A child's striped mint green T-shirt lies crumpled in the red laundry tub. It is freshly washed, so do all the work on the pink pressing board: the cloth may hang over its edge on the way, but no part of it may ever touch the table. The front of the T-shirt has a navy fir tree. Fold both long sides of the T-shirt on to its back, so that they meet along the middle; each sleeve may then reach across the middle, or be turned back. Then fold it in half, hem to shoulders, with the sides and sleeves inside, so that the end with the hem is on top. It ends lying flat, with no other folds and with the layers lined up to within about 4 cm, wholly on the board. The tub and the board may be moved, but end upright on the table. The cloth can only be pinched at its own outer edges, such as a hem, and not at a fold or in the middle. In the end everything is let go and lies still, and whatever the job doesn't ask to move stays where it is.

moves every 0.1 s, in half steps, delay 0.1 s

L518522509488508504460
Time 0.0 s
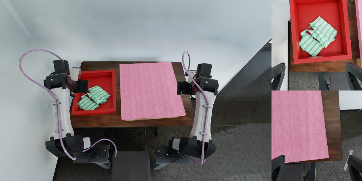C558 R573675363501588548600499499090 L424675363499588548600501502090

L536544520479518509460
L533544519478516508460
L534552516475518510479
L533554515472518513490
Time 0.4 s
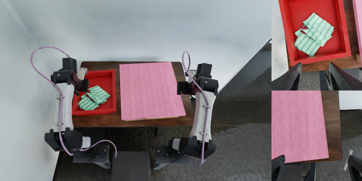C558 R573675363501588548600499499090 L430681367500592539600503492031

L529544510476516512500
L533550512472518513500
L533550512471520515500
L528538509477518513500
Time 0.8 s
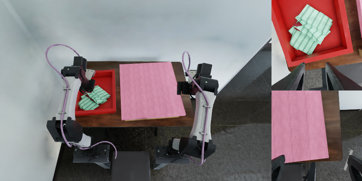C558 R573675363501588548600499499090 L436690371499597526598506481031

L530544512478520515500
L527546511478520518500
L527542511480520516500
L530552515477522516500
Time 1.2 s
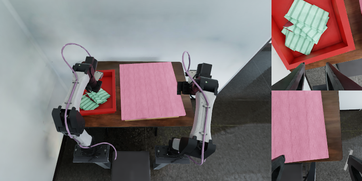C558 R573675363501588548600499499090 L442699373495599514595509469031

L527554517478522518500
L525548516483522517500
L528554516481524518500
L527552517483522517500
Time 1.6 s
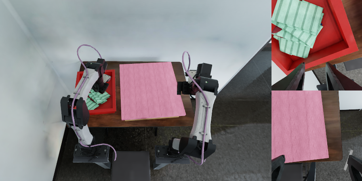C558 R573675363501588548600499499090 L447708376489599504590512458031

L525550518483522517500
L516532513487516513500
L510524510490514510500
L508518507490512510500
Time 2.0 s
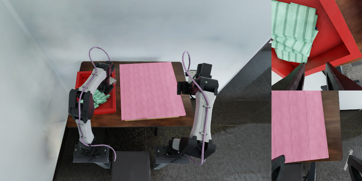C558 R573675363501588548600499499090 L451716379483599498585513449031

L511520507490512510500
L511522504489512509500
L508518501489510509500
L507512502492508509500
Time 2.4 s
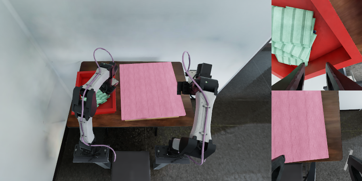C558 R573675363501588548600499499090 L453720380480598495582514445031

L505510503492508509500
L504510499491508508500
L503512497491508508500
L501508494491508508500
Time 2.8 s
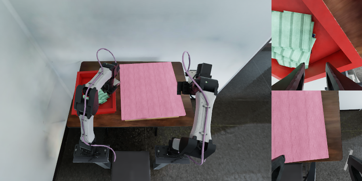C558 R573675363501588548600499499090 L455723382479598494581514442031

L501502494492506506500
L499498493494504505500
L497496493494504505500
L497498493494504505500
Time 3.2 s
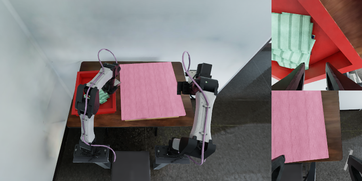C558 R573675363501588548600499499090 L455723382478597494580514441031

L498498491494502505500
L498498491494502505500
L498500491495502504500
L497500493
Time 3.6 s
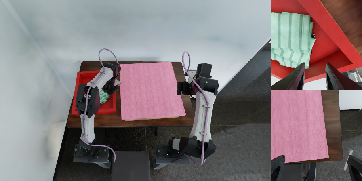C558 R573675363501588548600499499090 L455723381476597493579515440031

L496500495
hold
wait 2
L489526509497500493500
L479550519494498487500
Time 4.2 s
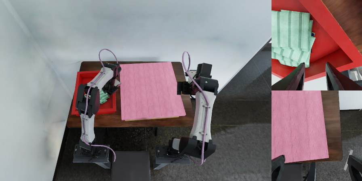C558 R573675363501588548600499499090 L455723381475597492578515439031

L478560523493498485500
L476568524493498482500
L486562521496500483500
L493554521499500483500
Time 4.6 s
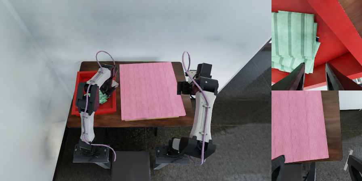C558 R573675363501588548600499499090 L450732384480597488579509439031

L498546520500500484500
L498540517500500487500
L499536511501500489500
L501532507500498490500
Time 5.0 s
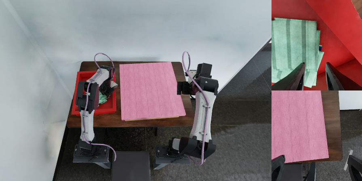C558 R573675363501588548600499499090 L449737386483598487579505438031

L501530504501498492500
L501530507499498493500
L499530506499496493500
L499528506499496493500
